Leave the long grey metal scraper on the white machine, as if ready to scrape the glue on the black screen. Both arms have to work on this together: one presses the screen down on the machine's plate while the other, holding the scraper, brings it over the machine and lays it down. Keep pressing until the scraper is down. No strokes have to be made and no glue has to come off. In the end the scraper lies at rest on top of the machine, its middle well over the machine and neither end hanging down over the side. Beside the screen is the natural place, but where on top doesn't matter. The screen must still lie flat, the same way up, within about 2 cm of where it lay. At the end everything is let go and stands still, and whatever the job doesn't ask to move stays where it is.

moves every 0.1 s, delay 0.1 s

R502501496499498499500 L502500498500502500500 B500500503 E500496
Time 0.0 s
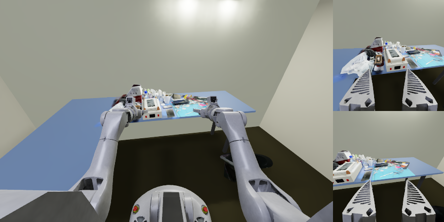C531 R564615439501542591600500498119e553597283 L451618440501544590600497500119e438596283 E500530

R505503493498495498500 L504500497499504501500
R511508483496489496491 L510500492498509502481
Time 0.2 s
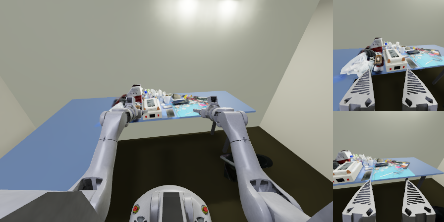C531 R564615438500542591600499501119e555597283 L451617440503544590600497498119e437596283 E500530

R517512475494485493491 L516499489497513502481
R524513471493484491490 L513499488497514503479
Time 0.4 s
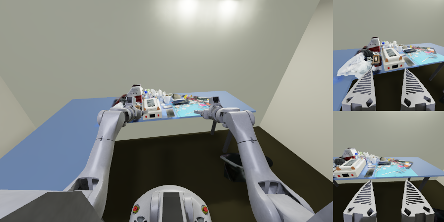C531 R565616435492545589599497510112e562598282 L454617438509546589600498491103e433595283 E500530

R525513471493484491494 L513499488497514503488
R525513471493483491490 L513497488497514503480
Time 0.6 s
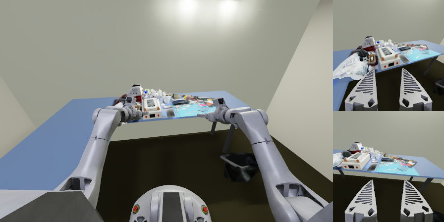C531 R569619429484550585597492523105e573598280 L457618435517548586598500481089e428594283 E500530

R524513471492483492493 L513497488497514503486
R524513472493484491490 L512497488497514503480
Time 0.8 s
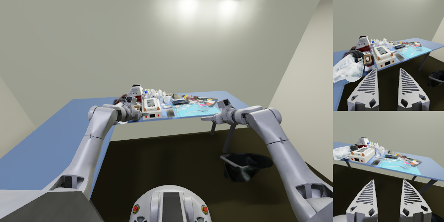C531 R573621423476555580593489535097e585596279 L461617432525550583596501471074e423591284 E500530

R523513473493484491493 L512497489497514503487
R521514472493483492490 L511498489497514503480
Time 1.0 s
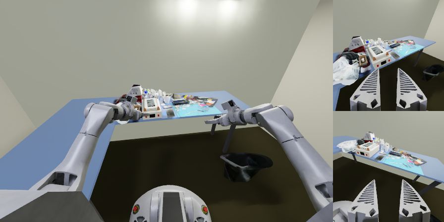C531 R577623418470560574587486547090e594592277 L464617429532552579592502461059e417588285 E500530

R523512472493483492494 L511497489497514503486
R523510473493483492490 L512496490497514503480
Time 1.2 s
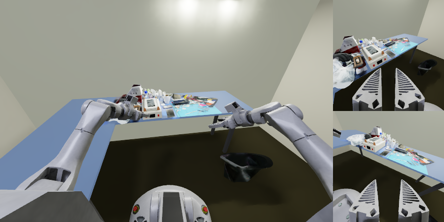C531 R580626412464566566580485558082e602588276 L467617426539555574587502452044e413584286 E500530

R523509474494483492493 L512495490498514503487
R523508475494483492490 L511494491498514503480
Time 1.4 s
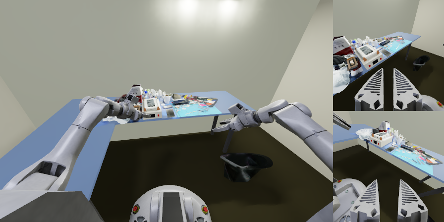C531 R584629406460571558571484569075e608583276 L470617423546558568582502443030e409580288 E500530

R523509475494483491494 L511495490497514503487
R524507476494483491491 L511494491498514502482
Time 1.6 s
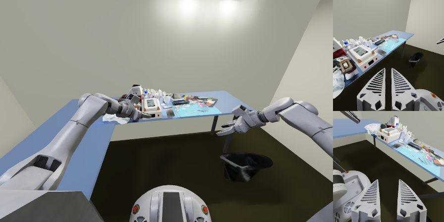C531 R587631400457576549561484578068e612579277 L473617420551560561575503434015e406576290 E500530

R523507476494483492494e516474509 L512494491498514502488
R523506477494484493500e514474510 L512495491498514503500
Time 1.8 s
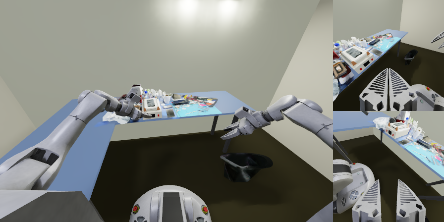C531 R590634394455581539549486586061e615575278 L475617418556562554568502427000e405571293 E500530

R526502478495484492500 L512493491498513503500
R523502478495483492500 L511492492498513502500
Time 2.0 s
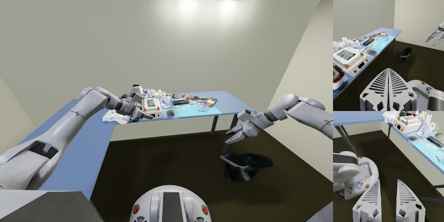C531 R595637389456585529538488592060e618570280 L478617414560565547560501420000e404567296 E500530

R521506477495483493500 L511493492498514503500
R521502481496485493500 L509494494499513503500
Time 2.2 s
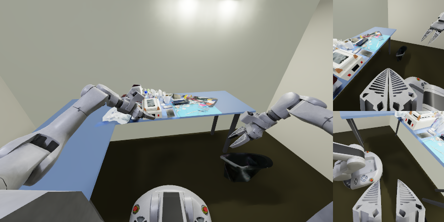C531 R597638384457587522528490596060e618568282 L481616412563566541554500416000e404564298 E500530

R521494489497488494500 L507493496499510502500
R517491495499490496500 L505495497499508502500e500477512
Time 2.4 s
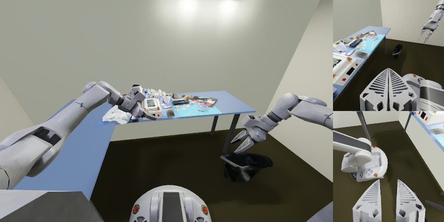C531 R601643376459591510514496599060e620561285 L483616409566568532544499410000e405559303 E500530

R511487504502495498500 L504496499500505501500e498480508
R507492501501496498500 L499492503501503501500
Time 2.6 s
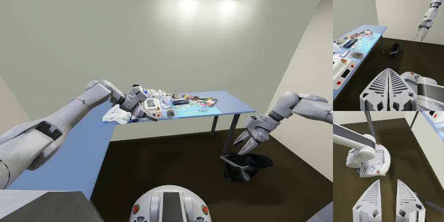C531 R604643375461592506508497600060e621558286 L485617408567569527539498408000e405556305 E500530

R506501493498494498500 L502496499500504501500
R506499495498494498500 L504497497500505501500
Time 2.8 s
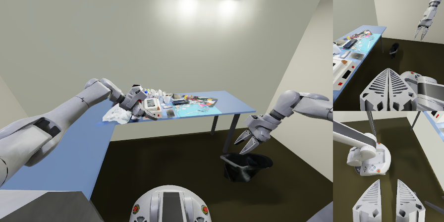C531 R605642374462593504504497600060e622555287 L485615408567570526537499407000e405553306 E500530

R504494502500496498500 L504498498500504501500e500486506
R502495501501497499500 L503498499500503501500e500484506
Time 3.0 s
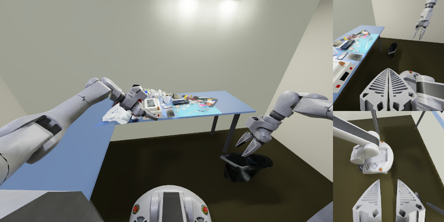C531 R607642372464593501500499600060e622553289 L486616407567570523534499406000e406551307 E500530

R503499497500497499500 L499494503
R504502495498497499500 L500495502500502500500
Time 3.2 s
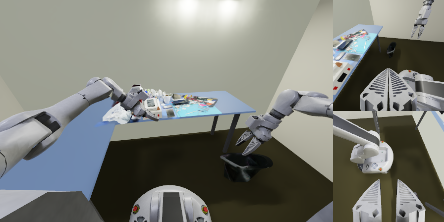C531 R607642372464593501498498600060e622552289 L486615406567571522532499405000e406549308 E500530

R504500497499497499500 L503498499
R502496501500497499500 L504497499500503500500
